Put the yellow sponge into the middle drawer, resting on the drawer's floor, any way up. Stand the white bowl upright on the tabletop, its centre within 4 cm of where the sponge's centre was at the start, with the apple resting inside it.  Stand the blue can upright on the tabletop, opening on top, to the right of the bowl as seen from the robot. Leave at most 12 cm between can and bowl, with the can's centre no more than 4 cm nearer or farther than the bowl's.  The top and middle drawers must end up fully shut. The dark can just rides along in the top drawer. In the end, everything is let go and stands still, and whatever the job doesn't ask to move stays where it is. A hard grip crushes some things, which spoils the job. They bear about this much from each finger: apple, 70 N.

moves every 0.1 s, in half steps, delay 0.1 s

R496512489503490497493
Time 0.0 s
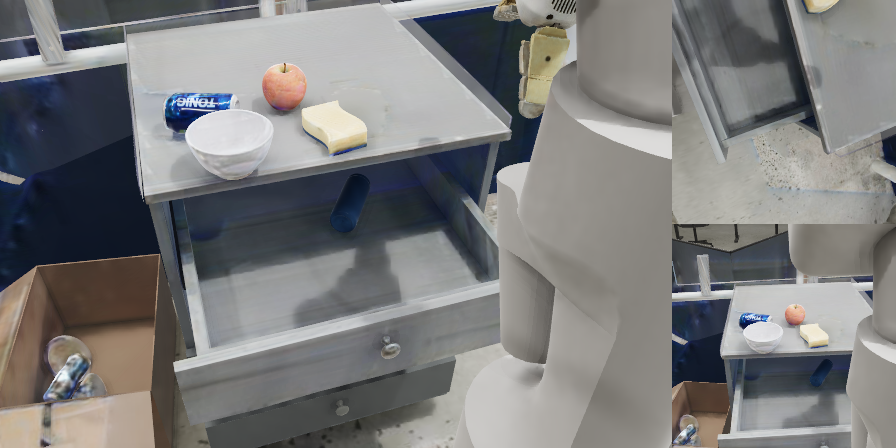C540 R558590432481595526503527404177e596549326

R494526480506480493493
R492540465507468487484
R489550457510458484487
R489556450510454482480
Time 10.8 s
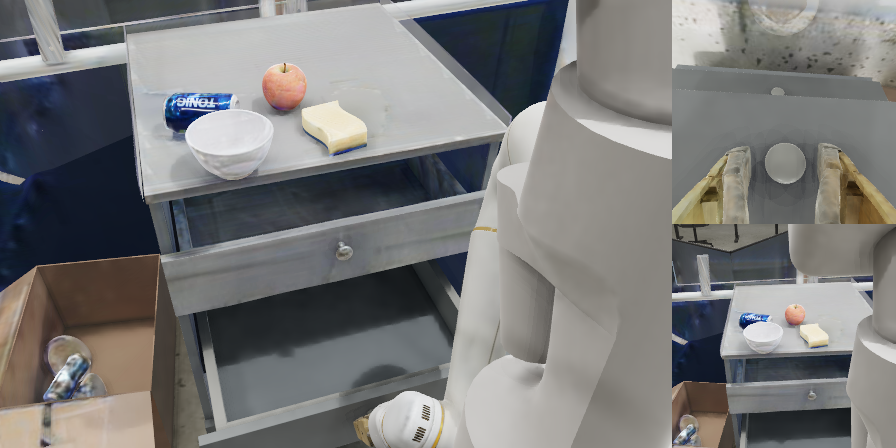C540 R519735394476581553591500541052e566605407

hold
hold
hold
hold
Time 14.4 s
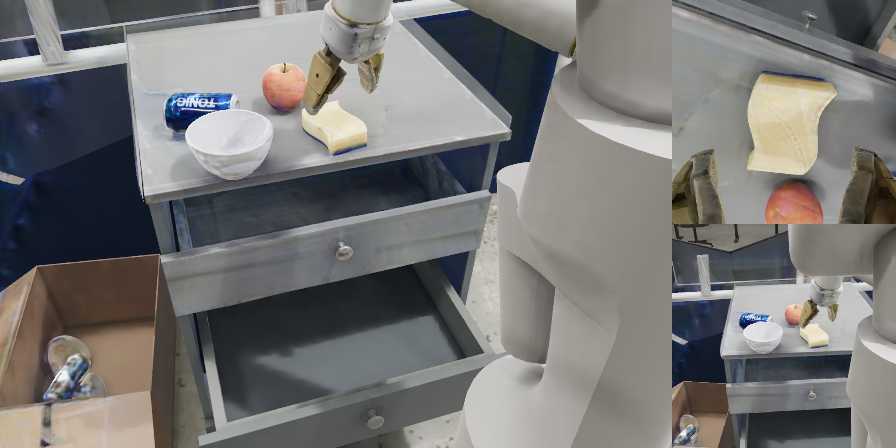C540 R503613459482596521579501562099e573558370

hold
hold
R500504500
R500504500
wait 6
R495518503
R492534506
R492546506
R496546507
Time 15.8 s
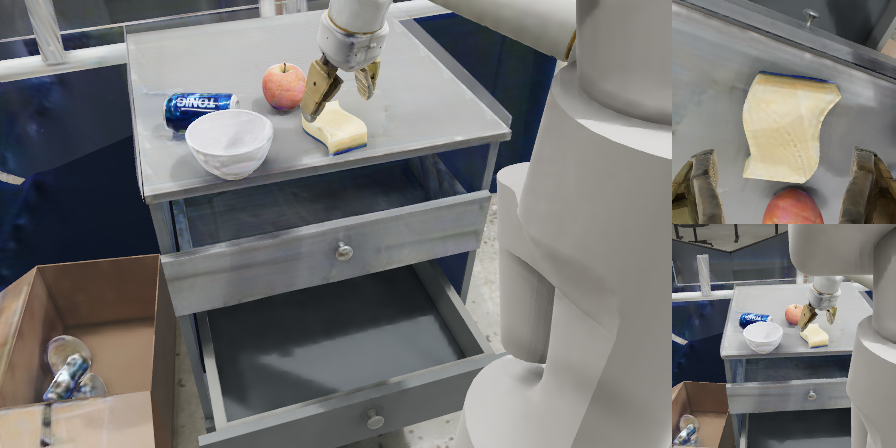C540 R502618460482596521578501562099e573558371

R496546507
R494544509500504500500
R497526505500504500460
R500508500500500500460
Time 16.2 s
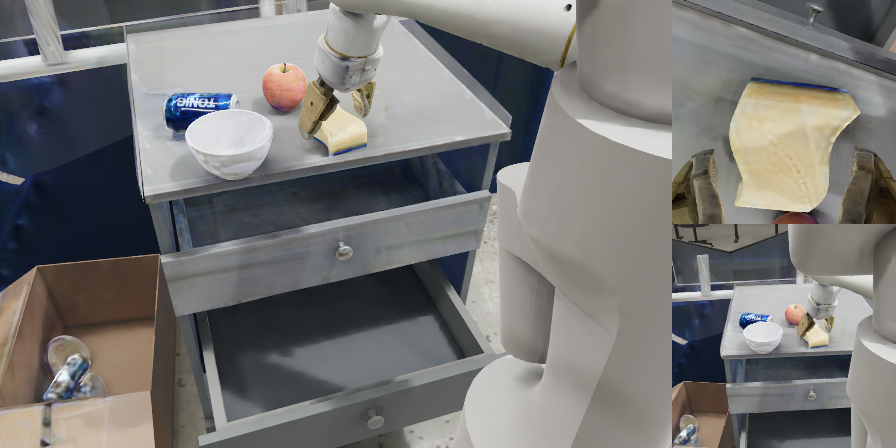C540 R500626461483596521579501561093e573560373

R502498500500500500460
R502498500500500500478
R500498500500500500488
R500498500500500500488
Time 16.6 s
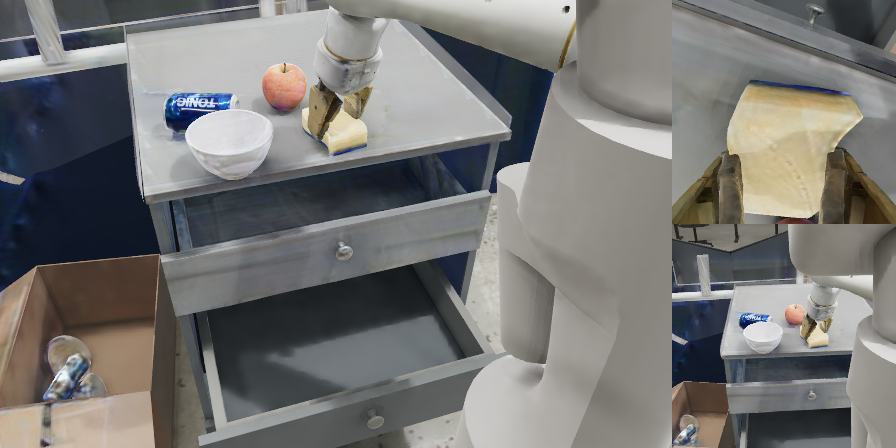C540 R500627461483596521579501561058e573560373

R500498502500500502488
hold
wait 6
R501478494
R505458489
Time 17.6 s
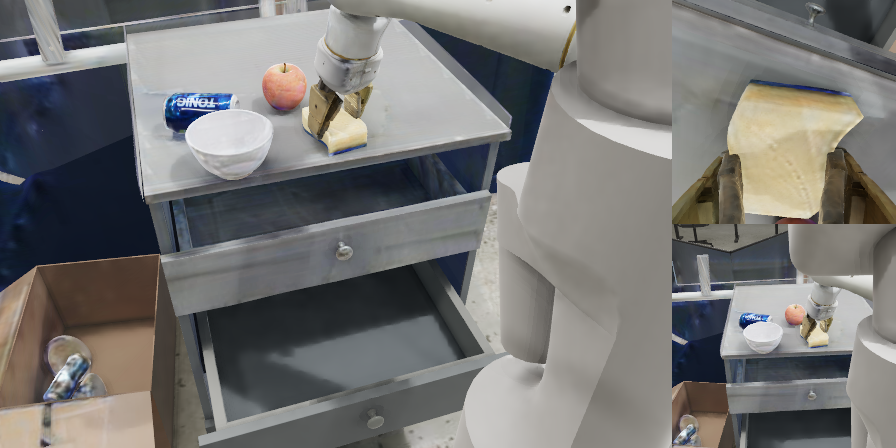C540 R501626461483596520579501561058e573560373

R504444484
R504444484
R500464492
R499486498
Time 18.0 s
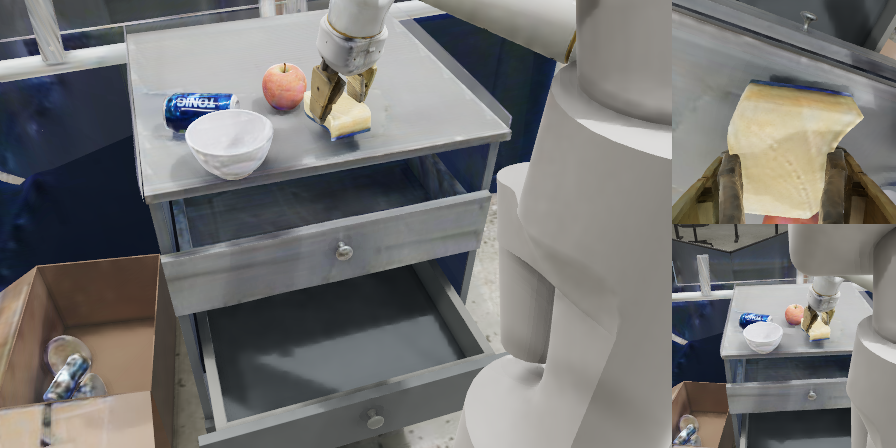C540 R502617459482596520579502561058e573558371

hold
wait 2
R512496474
R526494449
R544486416
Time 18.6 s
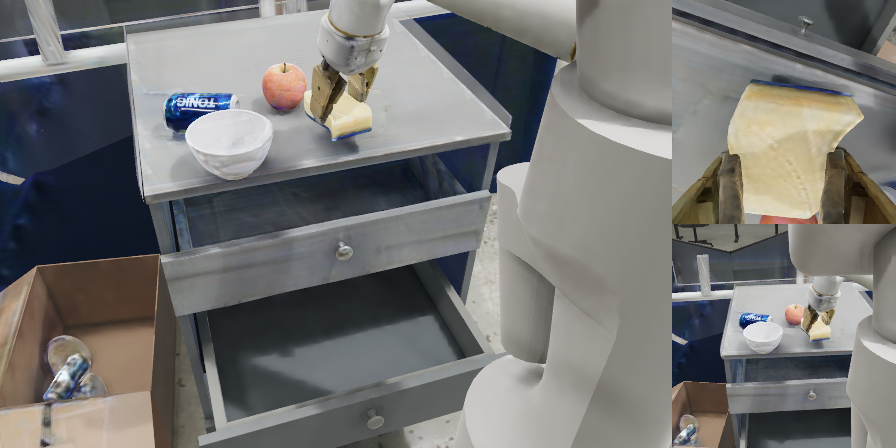C540 R503617455483596520579502561058e575557367

R556484392
R564484381
R564486381
R563522397502504499490
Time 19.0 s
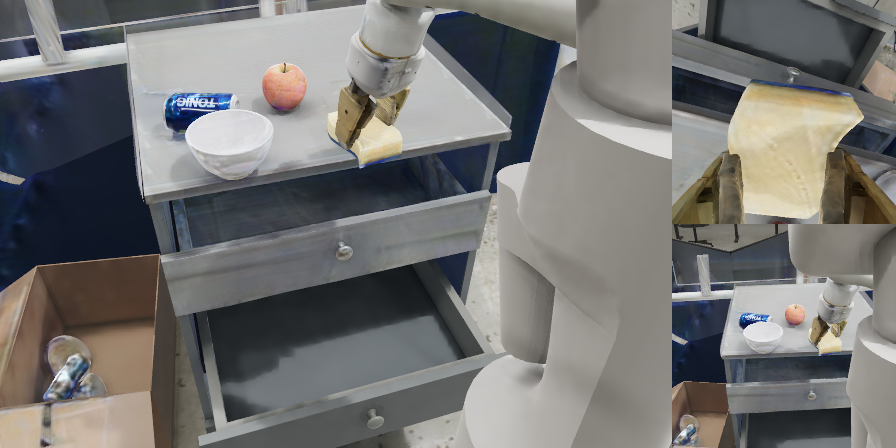C540 R513615434482596519579502562058e586551348

R561556412502506499490
R551596450500508498490
R537616484502508499490
R527630500500508498490
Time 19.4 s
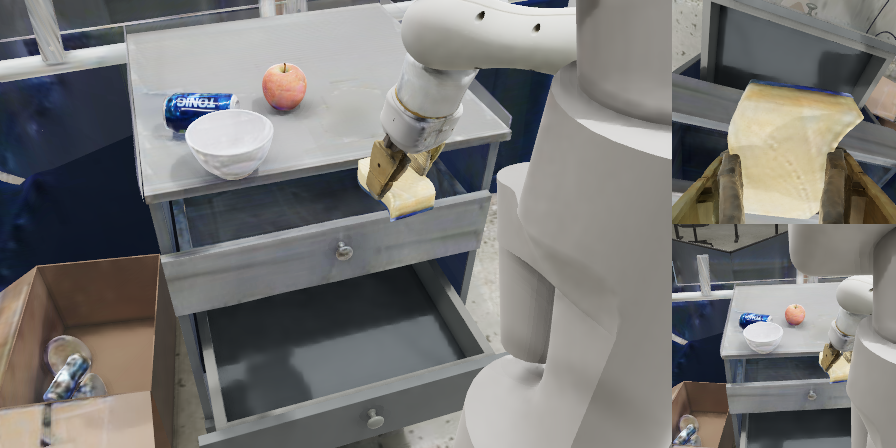C540 R523629420483596522581501558058e592549331

R525634506499508498490
R523636507496506499490
R523638507496506499490
R523638507499508498490
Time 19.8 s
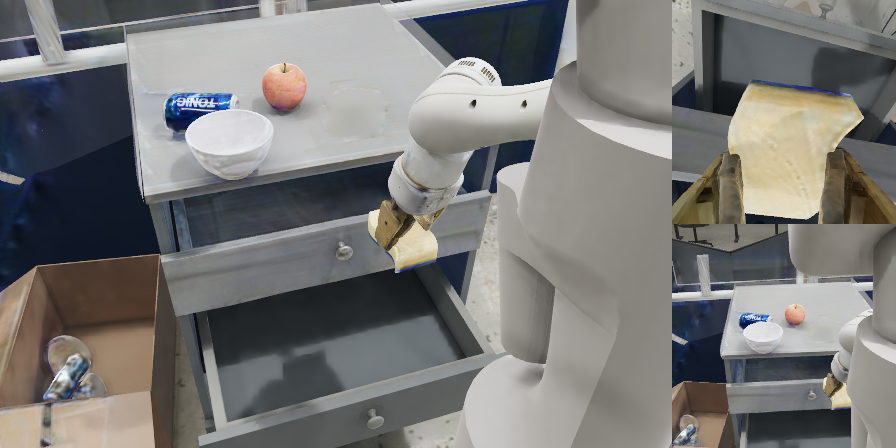C540 R528658423484596523585501553058e591551339

R523636505499508498490
R517636506496506499490
R519638506496506499490
R514640511
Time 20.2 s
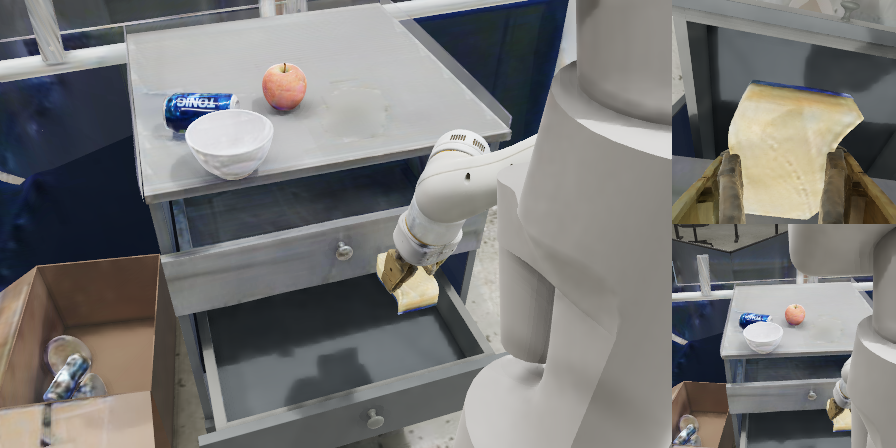C540 R532685425486596525588501547057e588556354

R507640514496502499490
R497640520
R495640523
R492640527
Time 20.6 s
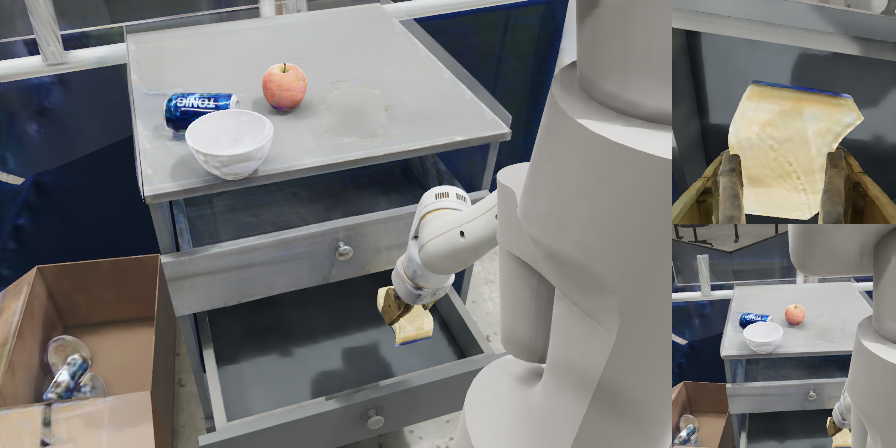C540 R532708430486596525589501546057e584565373

R489640528
R491630522
R492618517
R498588508
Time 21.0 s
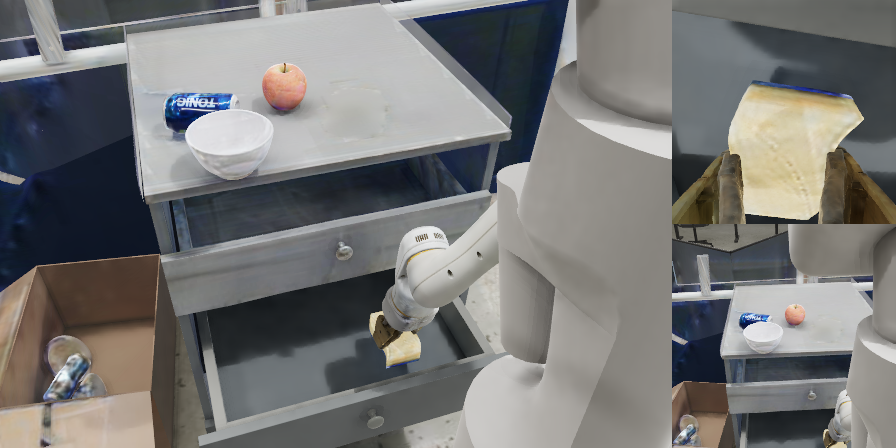C540 R530733437486596524588501547057e579582393

R502564499
R504532499
R501512496
hold
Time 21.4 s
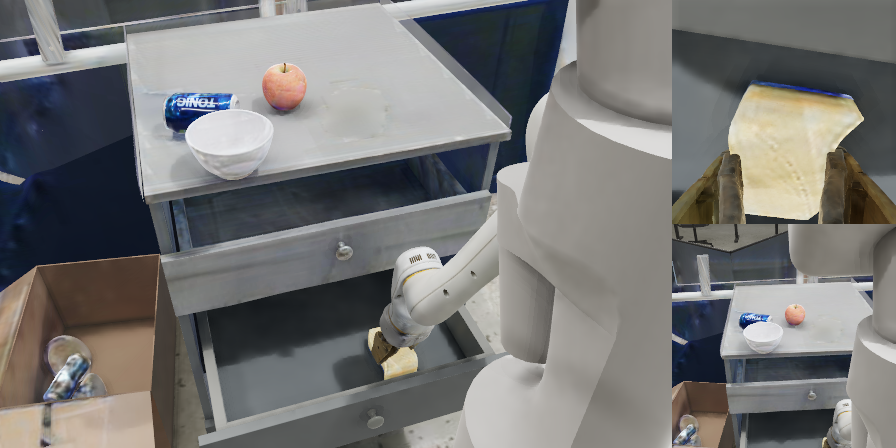C540 R530743437486596523588501547057e578592400

hold
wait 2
R500500500500502500531
R500502500500500500531
R500502502500500500522
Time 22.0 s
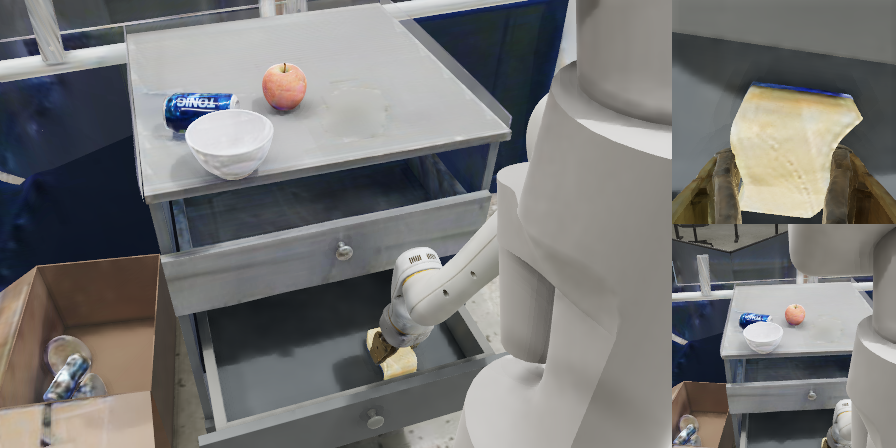C540 R530743437487596523589501546074e578592400

R500500500500500500505
hold
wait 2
R503474495
R504448491
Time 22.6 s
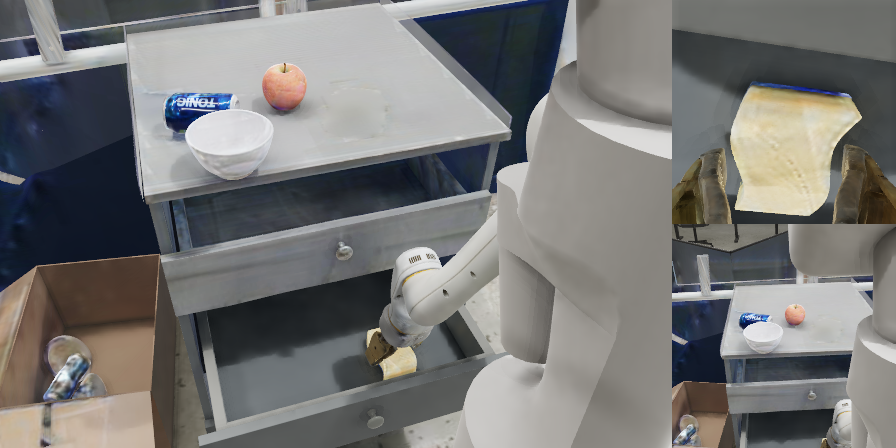C540 R530742436487597523589501546087e578589397

R503410486
R503386480
R507384459506502501495
R512394437510504502495
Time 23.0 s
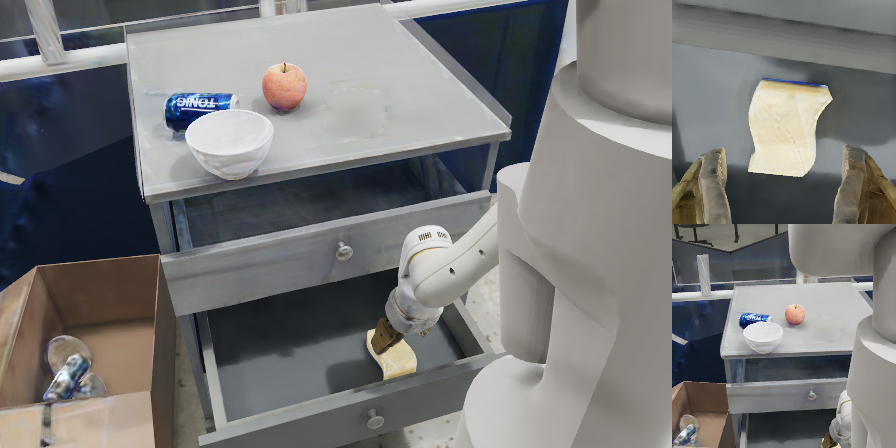C540 R532726432487597523589501545086e581578388

R524432407512508503486
R527464393515510506488
R528490379513508505482
R530498378513510505487
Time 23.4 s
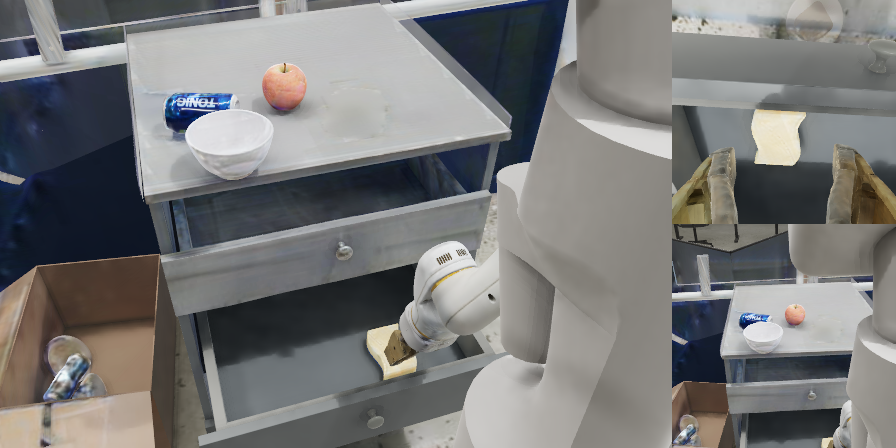C540 R537714409486593533593501538068e590570372

R516542413515508506488
R505582450517504506493
R492596472507500506500
R491584488501500504500
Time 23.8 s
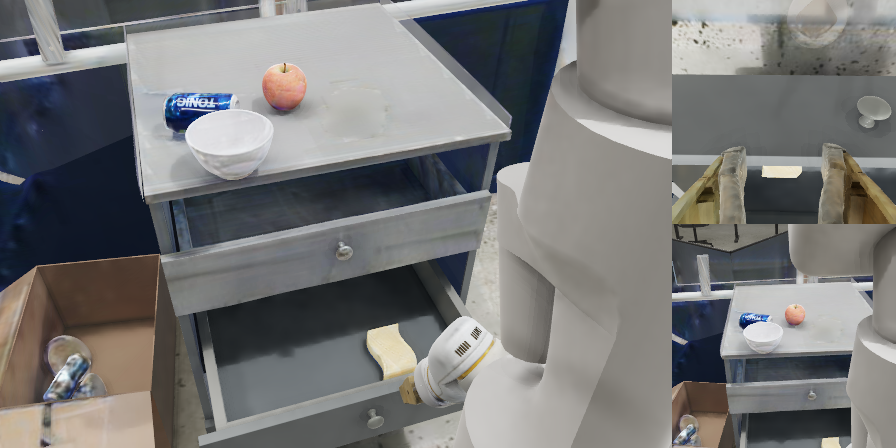C540 R539723400485588545594499534056e596578375

R494548499
R497520493
hold
hold
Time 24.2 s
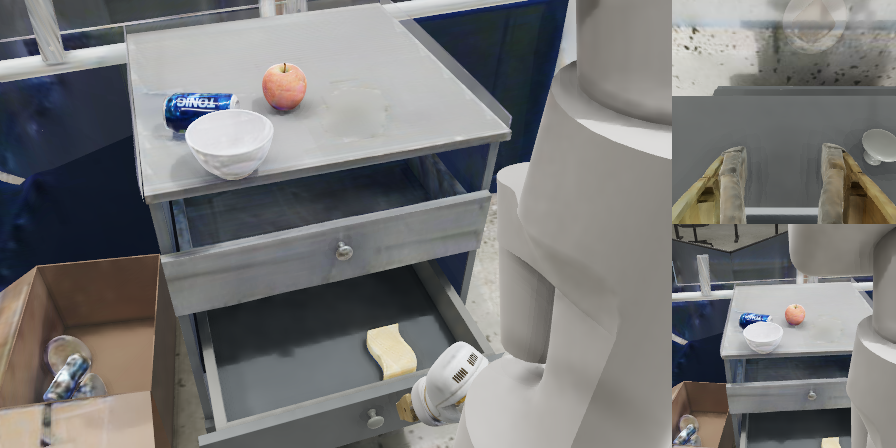C540 R538731399484588545594500533056e597590385

hold
R496502509
R492502517
R491500521
R494500519
R492498527
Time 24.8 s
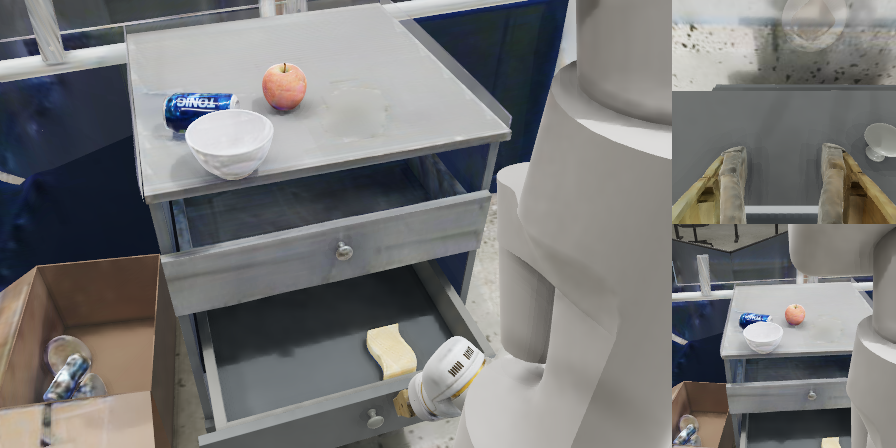C540 R537731401483588545594501534056e597590385

R490496535
R485496546504500501500
R484496552506500501500
R479496563508500502500
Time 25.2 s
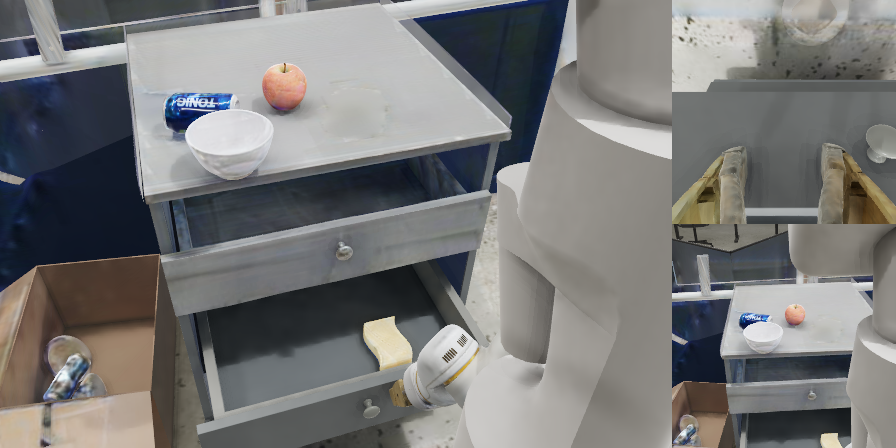C540 R535731409483587546594500534056e595590387

R478498569508500502500
R474498576508500502500
R474498578506500501500
R474498578506500501500
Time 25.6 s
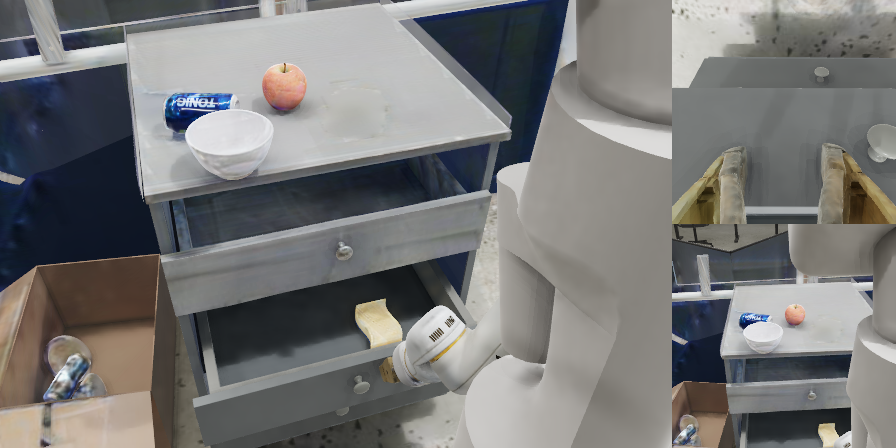C540 R532731421482585549594500534056e593591390

R474496578508500502500
R475496572507500504500
R476498566505500503500
R481498555506500501500
